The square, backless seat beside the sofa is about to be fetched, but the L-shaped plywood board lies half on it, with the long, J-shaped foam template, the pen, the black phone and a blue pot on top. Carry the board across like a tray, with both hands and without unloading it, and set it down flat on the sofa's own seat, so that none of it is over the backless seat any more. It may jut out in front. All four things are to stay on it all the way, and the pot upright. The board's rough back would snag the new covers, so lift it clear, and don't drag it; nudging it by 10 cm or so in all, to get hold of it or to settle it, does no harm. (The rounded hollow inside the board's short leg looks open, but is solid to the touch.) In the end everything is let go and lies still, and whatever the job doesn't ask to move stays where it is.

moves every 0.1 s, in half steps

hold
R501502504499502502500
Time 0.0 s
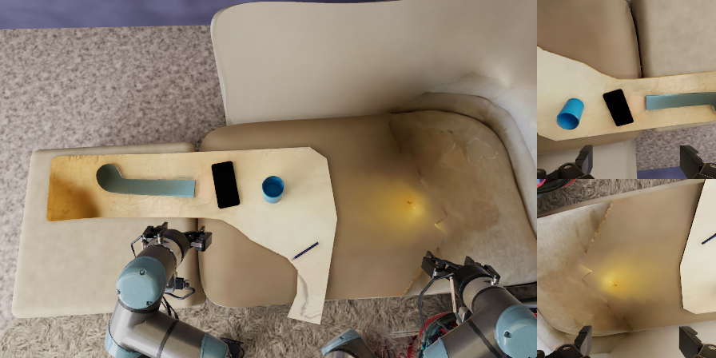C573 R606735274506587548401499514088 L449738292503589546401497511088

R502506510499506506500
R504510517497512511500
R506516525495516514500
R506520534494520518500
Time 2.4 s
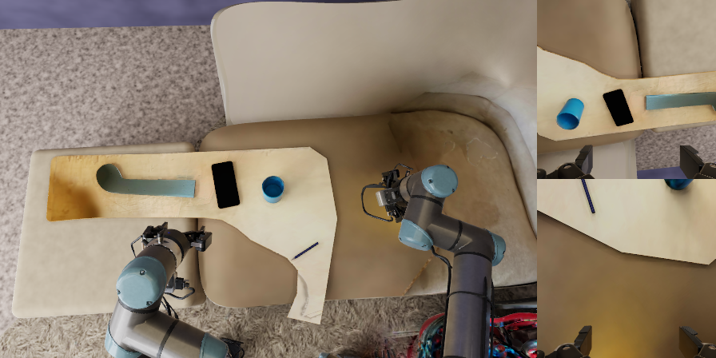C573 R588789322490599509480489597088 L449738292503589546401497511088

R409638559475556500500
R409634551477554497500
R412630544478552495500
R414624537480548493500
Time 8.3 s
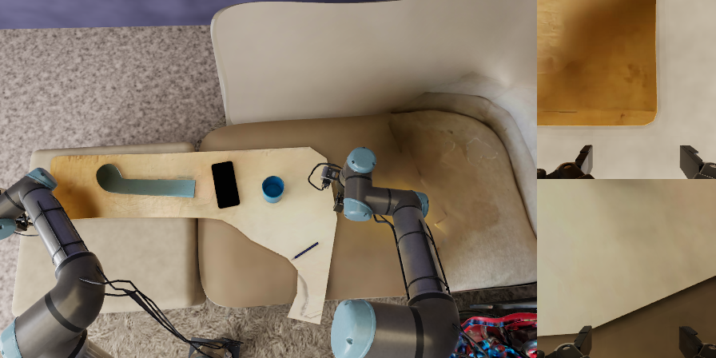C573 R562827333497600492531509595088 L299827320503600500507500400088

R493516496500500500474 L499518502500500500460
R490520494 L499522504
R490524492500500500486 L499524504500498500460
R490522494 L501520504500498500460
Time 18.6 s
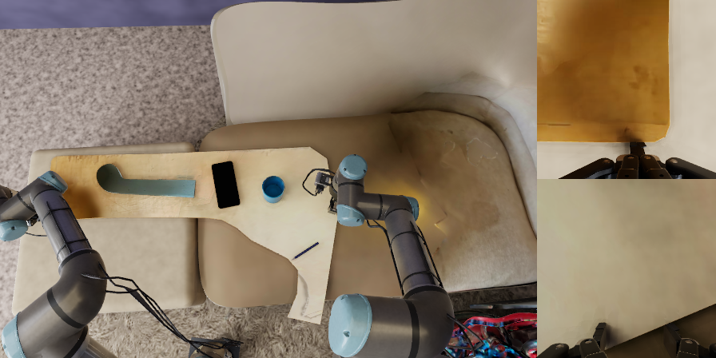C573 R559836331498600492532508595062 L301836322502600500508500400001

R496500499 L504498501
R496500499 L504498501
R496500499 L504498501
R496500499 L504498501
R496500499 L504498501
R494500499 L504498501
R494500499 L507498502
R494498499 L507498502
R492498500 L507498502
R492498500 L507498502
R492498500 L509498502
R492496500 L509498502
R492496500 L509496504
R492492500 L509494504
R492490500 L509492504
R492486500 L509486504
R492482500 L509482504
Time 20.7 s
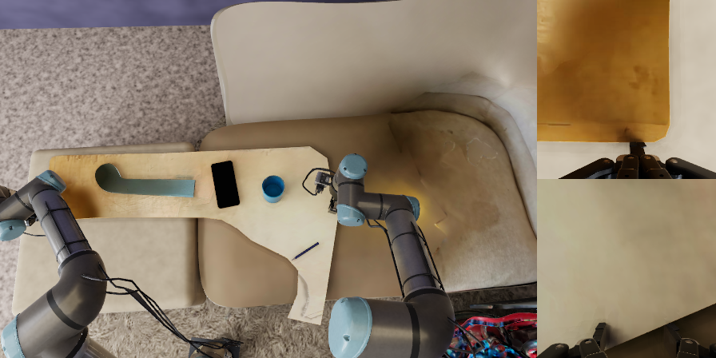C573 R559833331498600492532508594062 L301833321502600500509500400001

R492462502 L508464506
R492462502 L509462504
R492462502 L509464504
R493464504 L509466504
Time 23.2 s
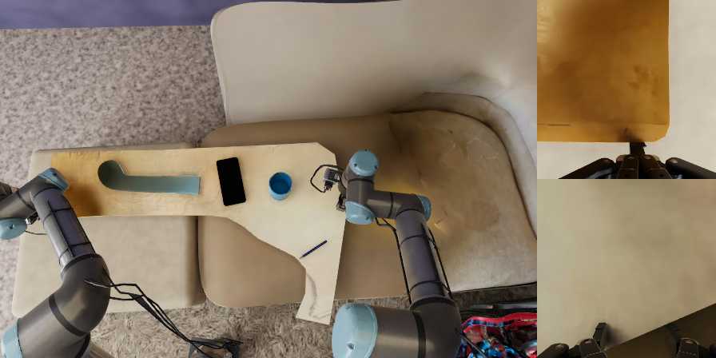C573 R565827331498600493532507594062 L307826321502600500509500400001

R544494510 L559498506
R540494511 L557498507
R540494511 L557498507
R541496509 L557498507
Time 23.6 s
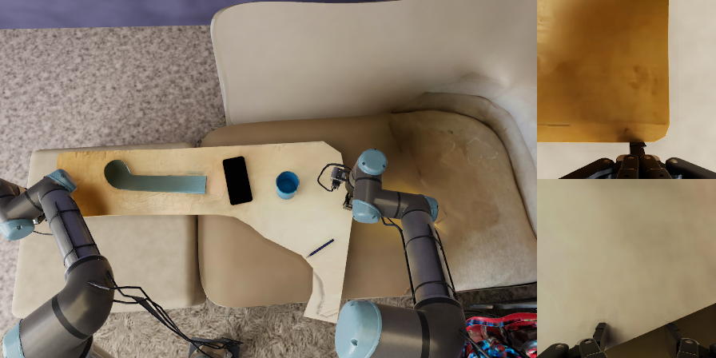C573 R570826332498600493532507595062 L312826322502600500509500400001

R541496509 L557498507
R543496508500496502500 L559498506
R533496508 L548496505
R533498508 L548496505
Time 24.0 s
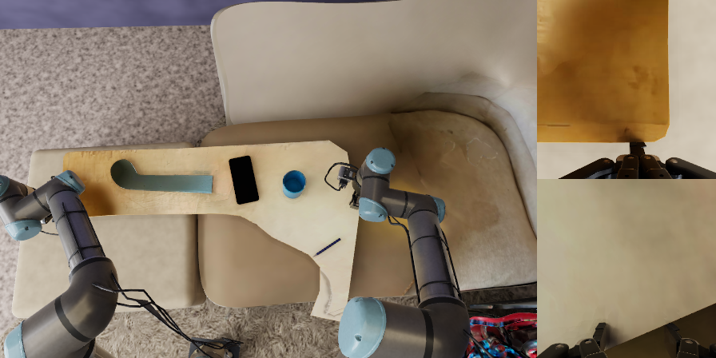C573 R576826333498600494531507595062 L319826322502600500509500400001

R535498508 L551496506
R537498508 L553498506
R541498509 L557498507
R532498507 L549498507
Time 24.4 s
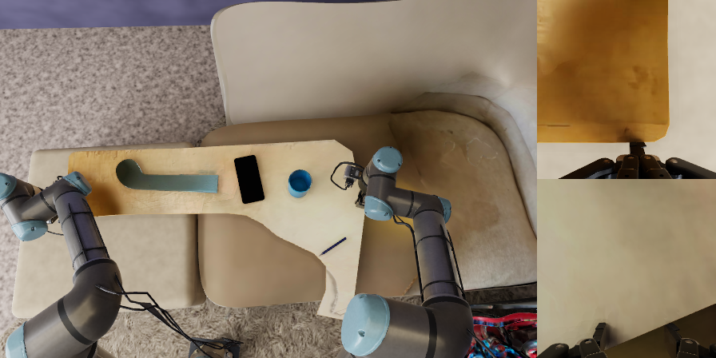C573 R581826334498600493531507595062 L324826322502600500509500400001

R532498507 L549498507
R532498507 L549498507
R537496508 L553496506
R539496509 L557496505502498500500
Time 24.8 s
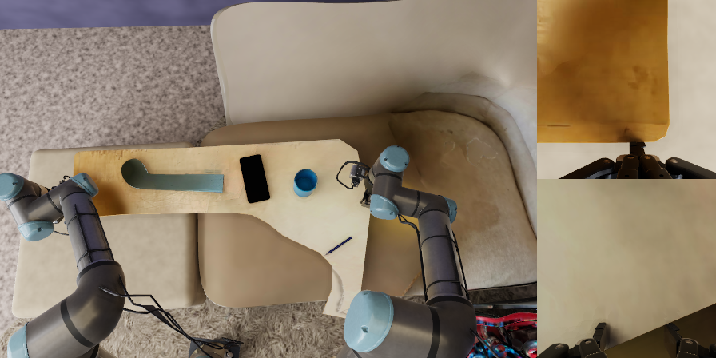C573 R586826335498600494531507595062 L328826322502600500509500400001

R532496507 L548496505
R533498508 L548498505
R535498508 L550498504
R537498508 L553498506
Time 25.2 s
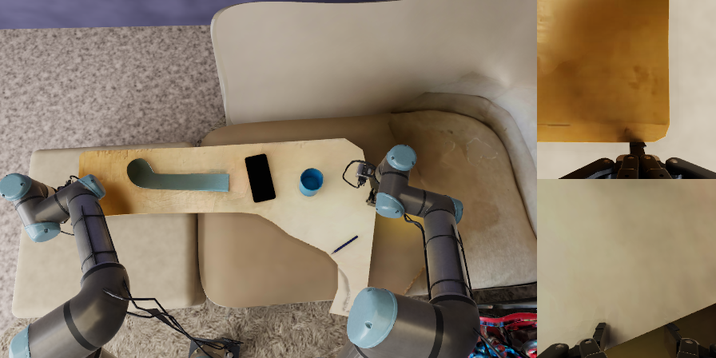C573 R591826335498600494531507595062 L333826322502600501510500400001

R541498509 L557498505
R532498507 L548498505
R532498507 L548498505
R532498507 L549498507
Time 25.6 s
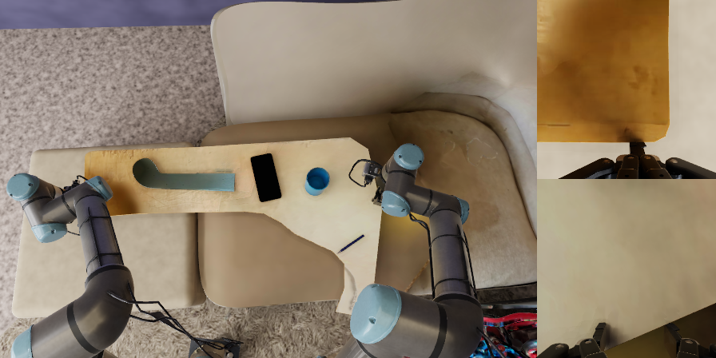C573 R596826336498600494531507595062 L338826322502600501510500400001

R537498508 L553496506
R541498509 L557496505
R532498507 L548496505
R532498507500496502500 L548498505
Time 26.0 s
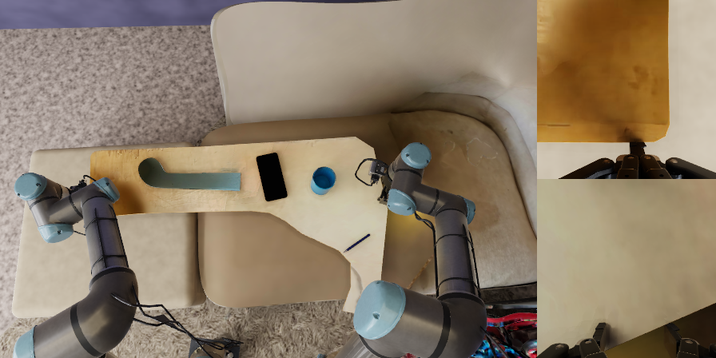C573 R601826337498600494531507595062 L344826322502600501510500400001

R531498507 L547498505
R531498507 L547498505
R528498506 L545498506
R526498506 L542498504
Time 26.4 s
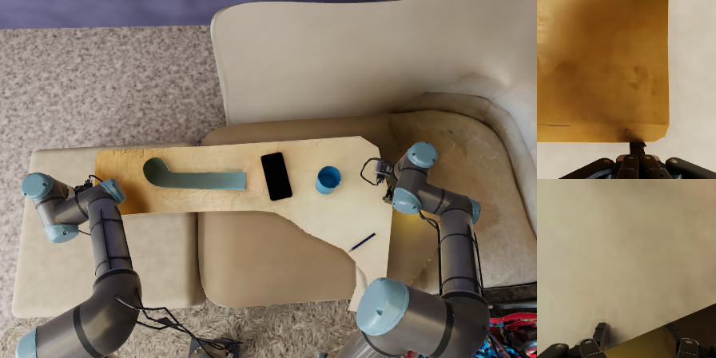C573 R605826338498600494530506595062 L348826323502600501510500400001

R520498505 L536498504
R517498504 L534498504
R515498504 L532498505
R515498504 L532498505
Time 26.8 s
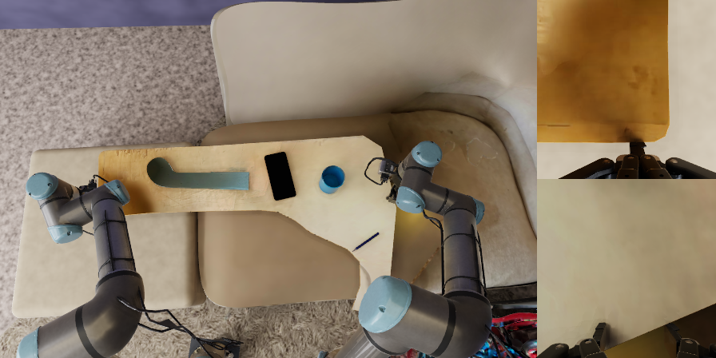C573 R608826338498600494529506595062 L351826323502600501510500400001

R515498504 L532498505
R513498503 L530498505500500498500
R511498503 L528496504
R511498503 L528496504
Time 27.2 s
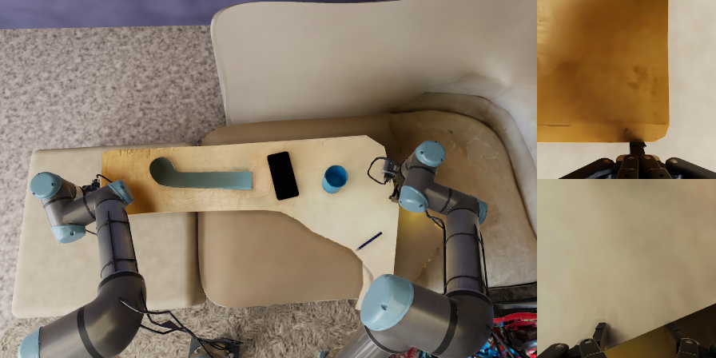C573 R611826338498600494529506595062 L353826323502600501510500401001

R509498504 L525498502
R507498502 L523498503
R505498503 L521498503
R505498503 L521498503
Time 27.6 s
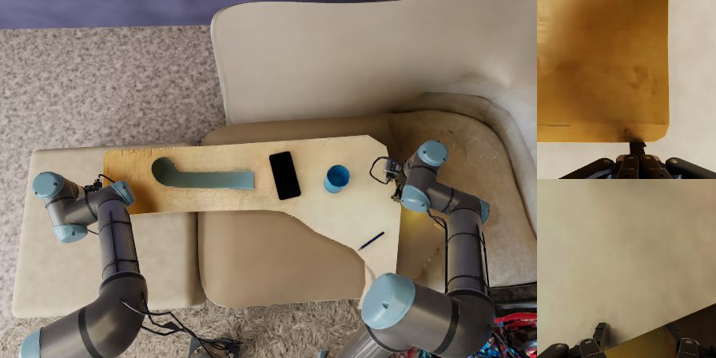C573 R612826339498600494529506595062 L355826323502600500510500401001

R505498503 L519498504
R503498503 L519498504
R502498501 L519498504
R502500501 L519498504
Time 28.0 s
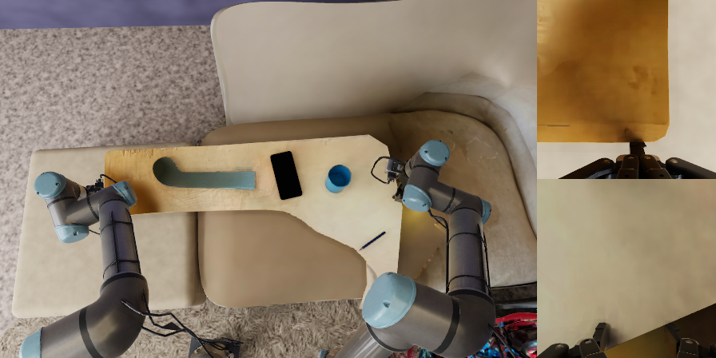C573 R613826339498600494529506595062 L356826323502600500510500401001

R502500501 L519498504
R502500501 L517498504
L517498504
R500498502 L517498504
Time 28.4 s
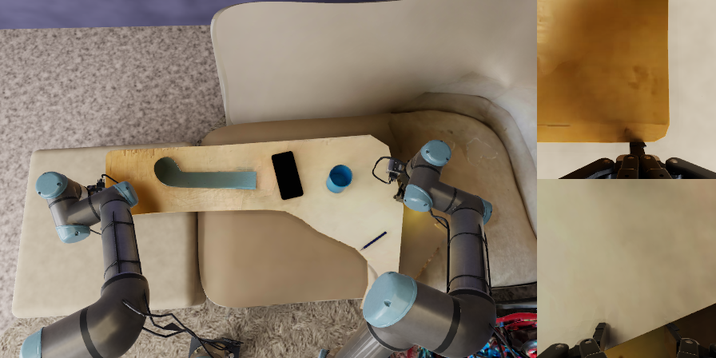C573 R614826339498600494529507595062 L357826323502600500510500401001

R501498504 L517496504
R501498504 L517496504
R501498504 L517496504
L515498504
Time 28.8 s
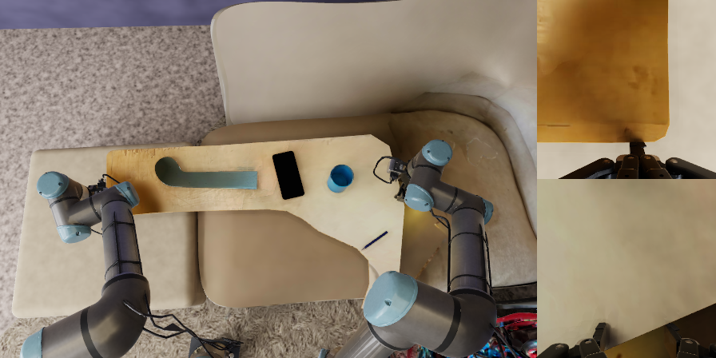C573 R615826339498600494529506595062 L358826323502600500510500401001

L513498503
R496498501 L511498503
R496498501 L511498503
R494498501 L511498503
R494498501 L511498503
R494498501 L509498504
R494498499 L509498504
R498498500 L513498503
R502498501 L517498504
R513498503 L530498503
R524498505 L540496505
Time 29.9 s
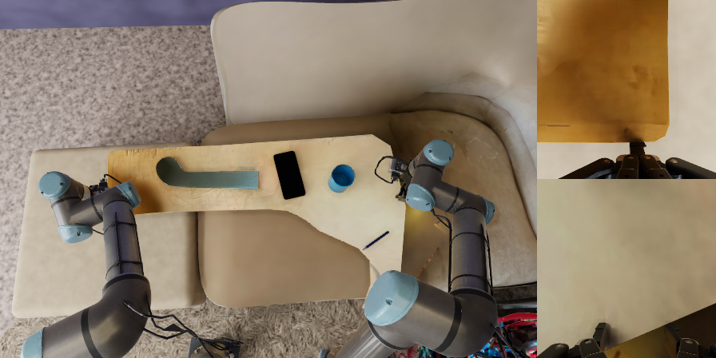C573 R617826339498600494529506595062 L359826323502600500510500401001

R532498507 L548496505
R539498507 L554498503500498498500
R541498509 L557498505
R535498508 L550498504
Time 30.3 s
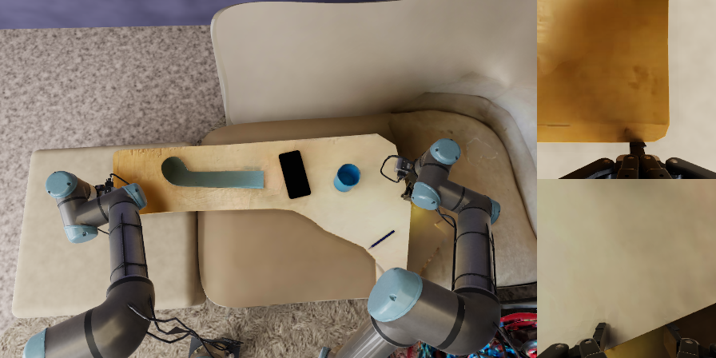C573 R621826340498600494529506595062 L364826323502600500511500401001

R535500508 L552498504
R537500508 L552498504
R539500507499496502500 L554498503
R541498507 L557498505
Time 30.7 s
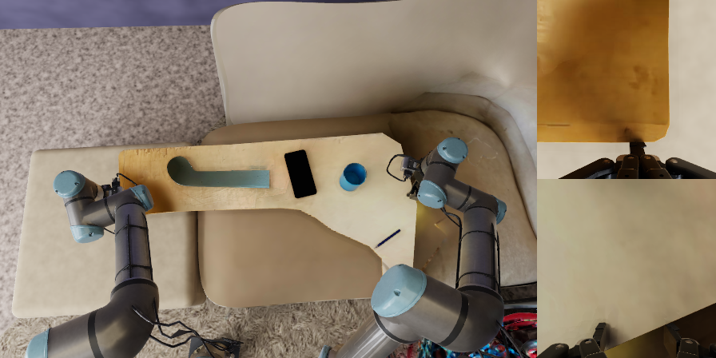C573 R627826341498600494529507595062 L369826323502600500511499401001

R541498507 L557496505
R541498507 L557496505
R541498507 L557496505
R541498509 L559498504
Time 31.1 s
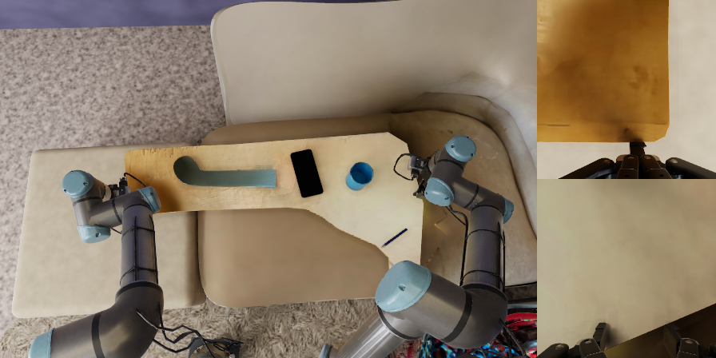C573 R632826342498600493528507596062 L375826323502600499512499401001

R543498508 L559498504
R543500508 L559498504
R537500508 L552498504
R537500508 L552498504
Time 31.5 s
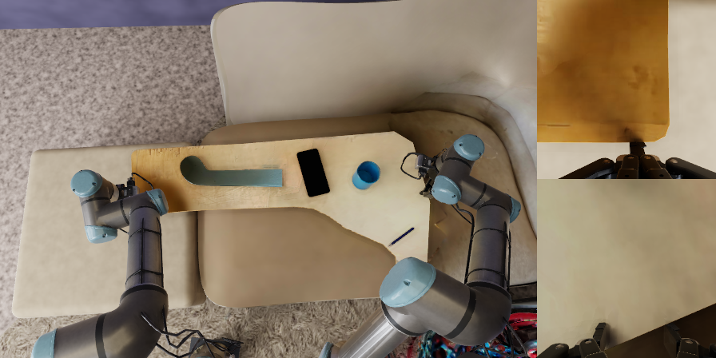C573 R638826342498600493528507596062 L381826323502600499512499401001

R537498508 L554496503
R539498507 L556496503500498500500
R541498507 L558496502
R543498506 L559498504
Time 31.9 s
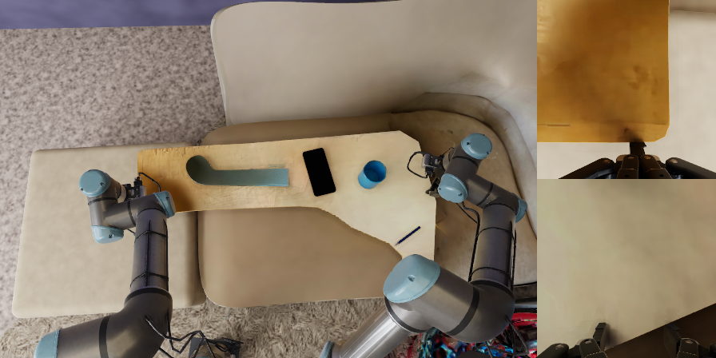C573 R643826343498600493528507596062 L386826323502600499512499401001

R536500506 L552498504
R537500508 L552498504
R537500508 L552498504
R539498507500498500500 L554496503
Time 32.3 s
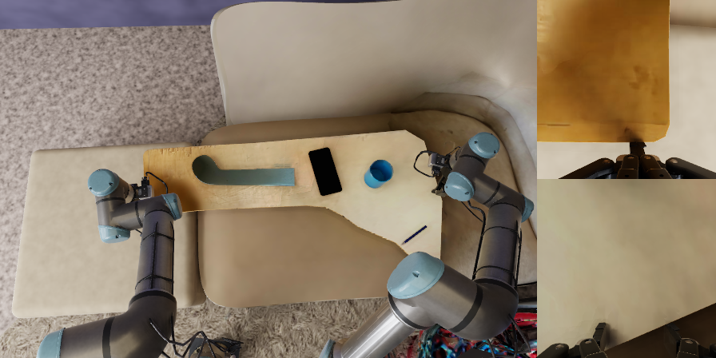C573 R649826344498600493528507596062 L392826324501600499513499401001

R541498509 L556496503
R541498509 L559496504
R537498508 L552498504
R537500508 L552498504
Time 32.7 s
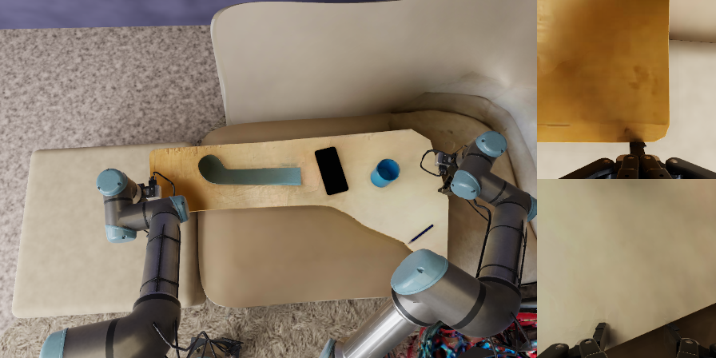C573 R654826345499600493528507596062 L397826324501600499513499401001

R536500506499496502500 L552498504
R539500507 L554496503
R541500507 L556496503
R541498507 L559496504
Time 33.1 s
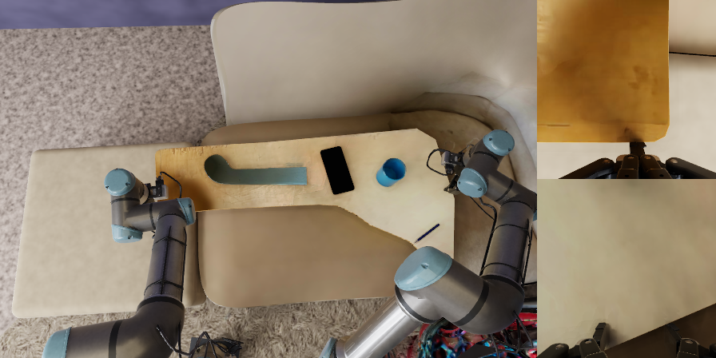C573 R660826346499600493527507596062 L403826324501600499513499401001

R536498506 L552496504
R536498506 L552496504501500498500
R537500508 L552498504
R539500507 L554498503
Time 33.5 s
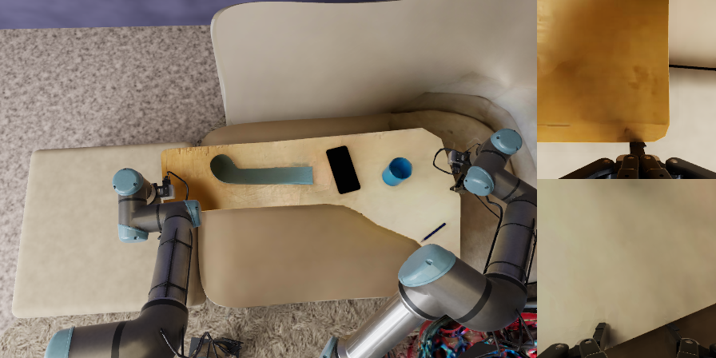C573 R664826346499600493527507596062 L407826324501600499513499401001

R541500509 L559498504
R543500508 L559496504
R537498508 L554496503
R537498508 L554496503501498498500
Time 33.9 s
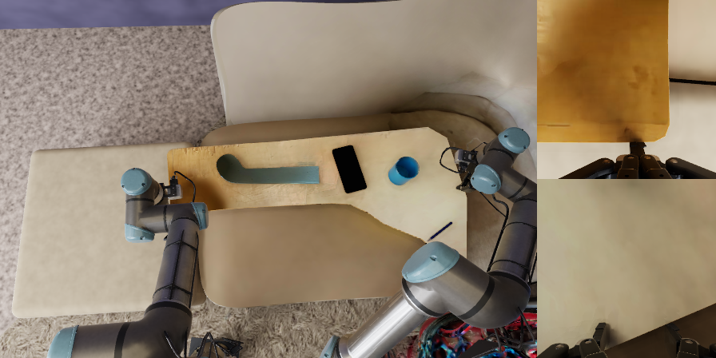C573 R670826347499600493527507596062 L414826324502600499513499401001

R539498507 L554496503
R541498507 L557496505
R541500507 L557496505
R543500506 L559496504
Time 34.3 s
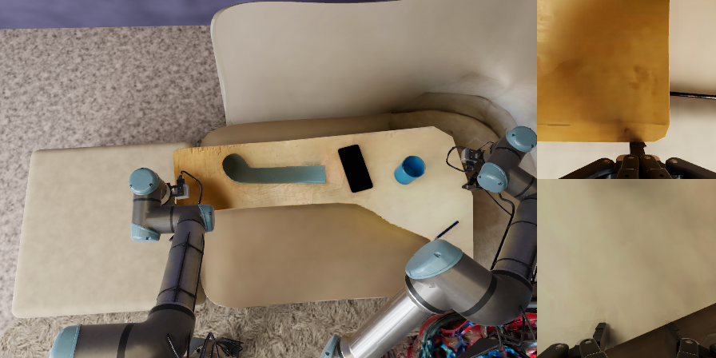C573 R676826348499600493527507596062 L419826324502600499514499401001

R536500506 L552496504
R536500506 L552496504
R537500508499498502500 L554498503
R539500507 L556498503
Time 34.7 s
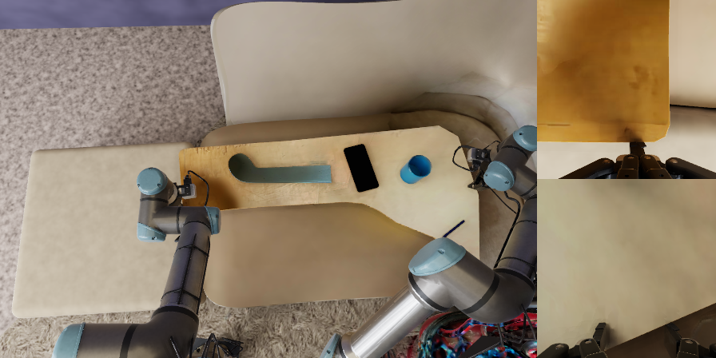C573 R681826349498600493527508596062 L424826324502600499514499401001

R541500509 L559498504
R541500507 L559498504
R543500506 L559498504
R543502506 L559498504500500498500
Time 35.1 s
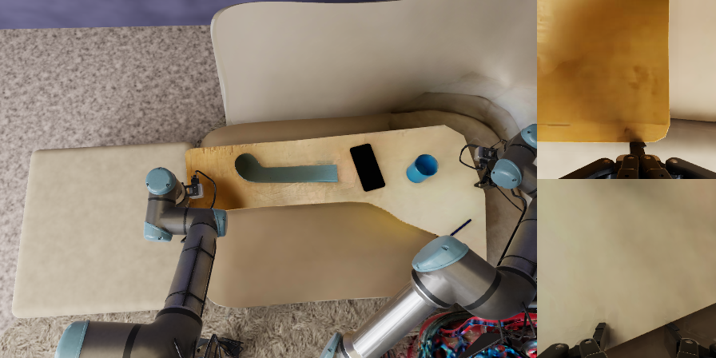C573 R686826349498600492526508596062 L429826324502600499514499401001

R543502508 L559500504
R543504508500498500500 L558500502
R541506509 L558502502
R541506507 L556504501
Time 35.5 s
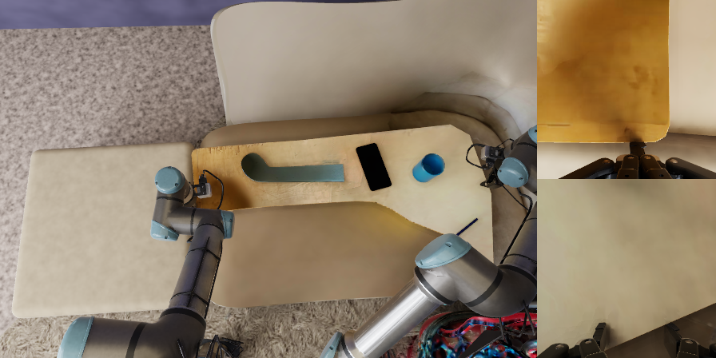C573 R692827350499600492526508596062 L436827325502600498515498401001

R539508507 L554506501
R528506506 L544504504
R526508504 L542506502
R522510505499498502500 L538508503
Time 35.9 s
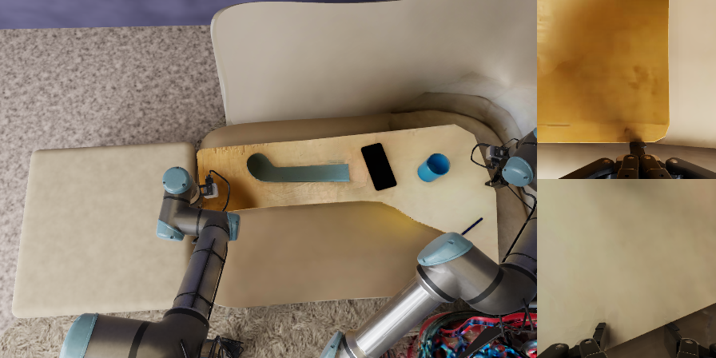C573 R697828351499600492526508596062 L441827325502600498515498401001

R521512503 L537510501
R513508503 L530508503
R511510503 L527510502
R509512502 L523512503
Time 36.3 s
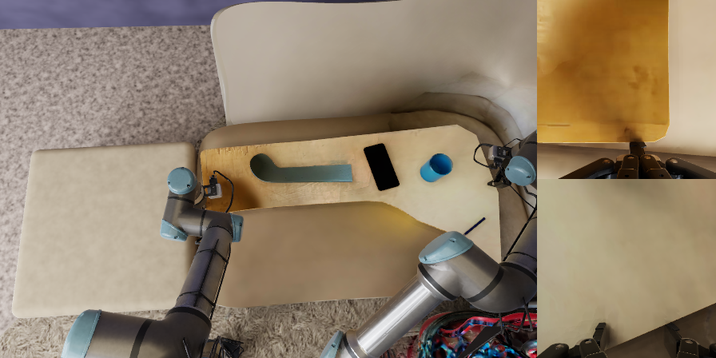C573 R700829351499600492526508596062 L443829325501600498515498401001

R507512502 L521512503
R504514501 L519514504
R502514501 L517514502
R500516502 L515514503
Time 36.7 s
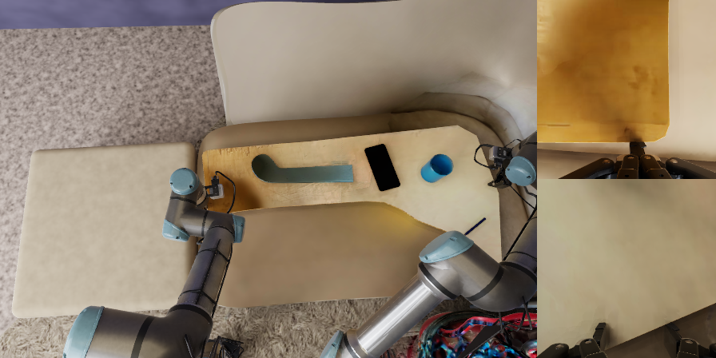C573 R701831351498600492526509596062 L444831325502600498515498401001

R499512502 L513510501
R497512503 L513510501
R496510501 L511508502
R496510501 L511508502
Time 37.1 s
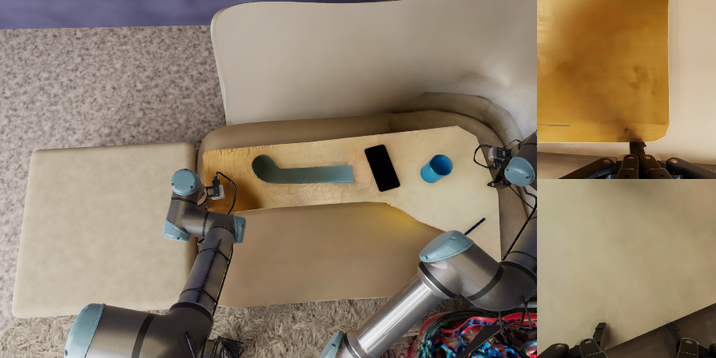C573 R701832352499600492525508596062 L445832325502600498515498401001

R494510501 L511508502
R494510499 L509508502
R494510499 L509508502
R494508499 L509506502
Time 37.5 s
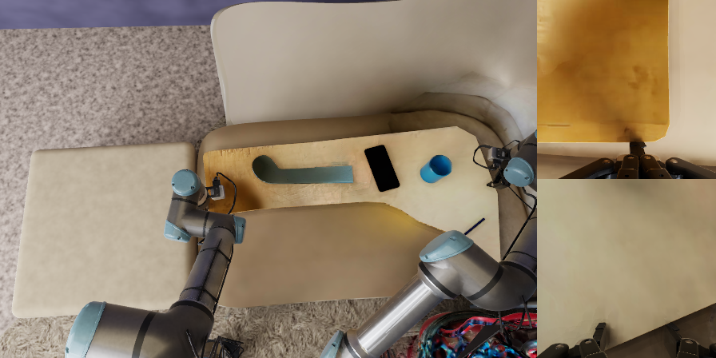C573 R701833352499600492525508596062 L445833325502600498515498401001

R494510499 L509506502
R494510501 L509506502
R494510501 L509506502
R494508501 L509504502
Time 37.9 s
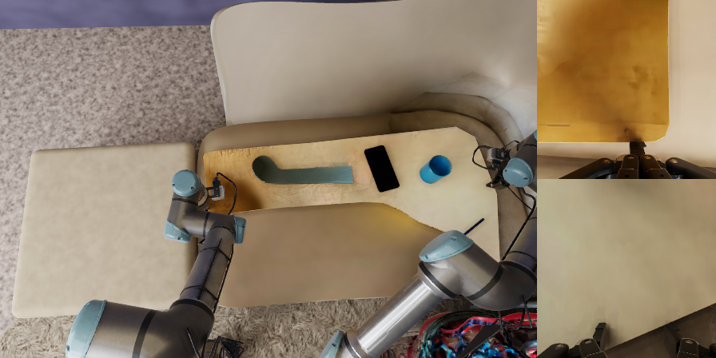C573 R701834352499600492526508596062 L445834325502600498515498401001

R494506501 L509504502
R494506501 L509504502
R494508499 L509506502
R494506499 L509506502
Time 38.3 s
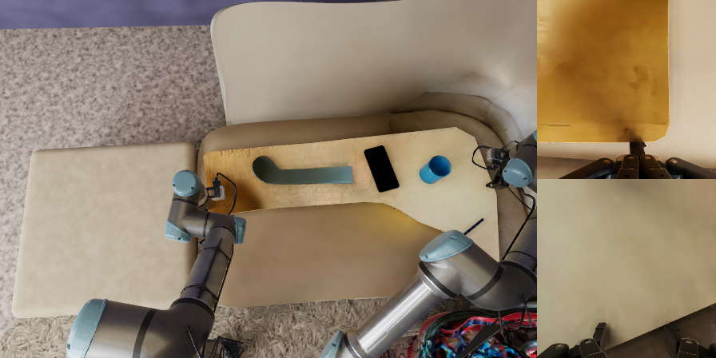C573 R701835352499600492526508596062 L445835325502600498515498401001

R494508499 L509506502
R494508499 L509504502
R494506499 L509502502
R494504501 L509500502
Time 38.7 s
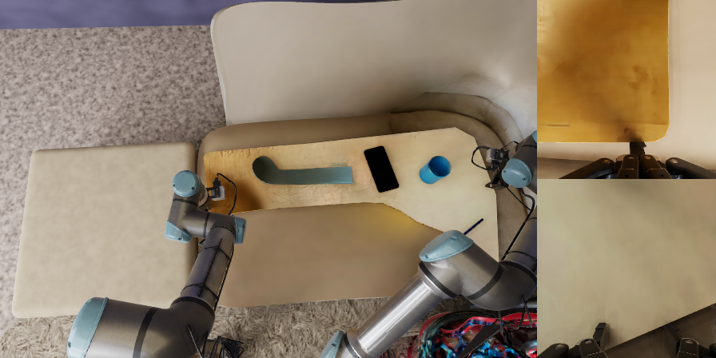C573 R701836352499600492525508596062 L445836325502600498515498401001

R494504501 L509500502
R494502501 L509500502
R494502501 L509500502
R494500501 L509498502
R494500499 L509498502
R494500499 L509498502
R496500501 L506498501
R498498500 L504498501
R500498502 L502496500
R504496501 L498496500
R507494502 L496494501
R509490502 L494490499
R511482502 L492480500
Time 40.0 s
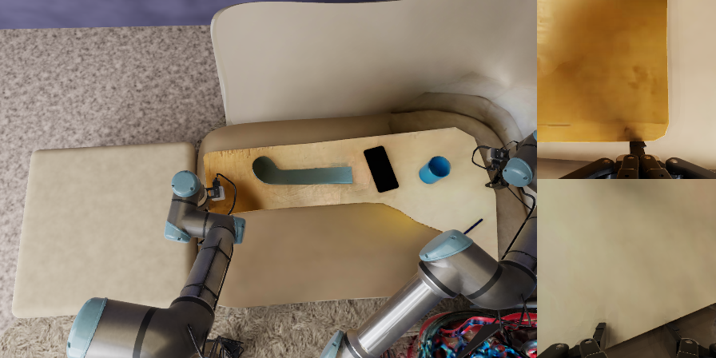C573 R701835352498600491525509596062 L445835325502600498514498401001

R513472501 L492472500
R512458499500500500525 L492456500500498500540
R510446500500500500526 L494444499500498500540
R508430500500500500525 L496428499500498500540
